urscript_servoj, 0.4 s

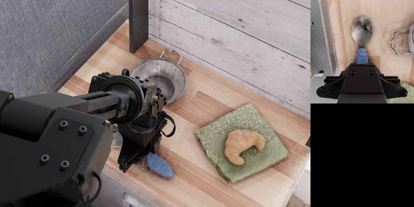R joints 17 4 45 3 41 -75, 221 62 16, 2 -1 -100, 100 -2 2, 22. Camera -12 -121 599, 45 32 -83, 58 -82 0
servoj([0.2998, 0.0652, 0.7939, 0.0446, 0.7169, -1.3073])
rq_move(157)

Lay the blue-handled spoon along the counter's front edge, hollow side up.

servoj([0.3013, 0.0650, 0.8001, 0.0459, 0.7128, -1.3080])
rq_move(83)
